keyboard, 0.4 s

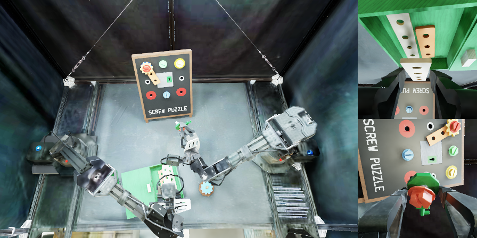R 13 759 338, -43 12 89, 3 -99 15, 39. L -40 880 107, -9 71 70, -99 0 -13, 30. Camera 962, 0 90 44, 100 0 0

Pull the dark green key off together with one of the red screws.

R> d5 f7 s5 i2 q2 l4 x39 L> a1 f6 x30
